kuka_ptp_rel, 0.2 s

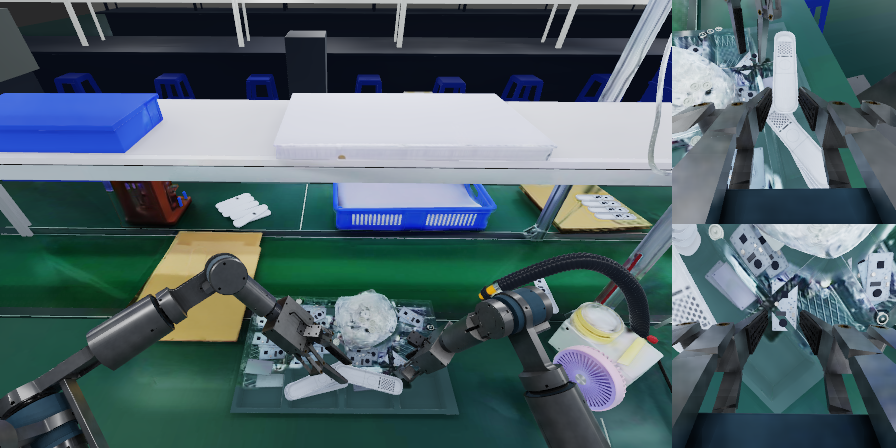R joints 120 -83 -107 -91 22 98 -28, 436 -168 42, 27 20 -94, 75 -66 7, 42. L joints -120 -87 141 -83 -59 75 56, 401 -16 92, -17 -65 -75, -97 25 0, 35. Torso joints 28. Base. Camera 49 2 797, 78 0 -63, 0 -100 0

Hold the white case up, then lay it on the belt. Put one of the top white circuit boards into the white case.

R: PTP_REL {A1 0.17, A2 -0.04, A3 -0.10, A4 0.38, A5 -0.17, A6 -0.24, A7 -0.06}
R: GRIP(19.9)
L: GRIP(14.8)
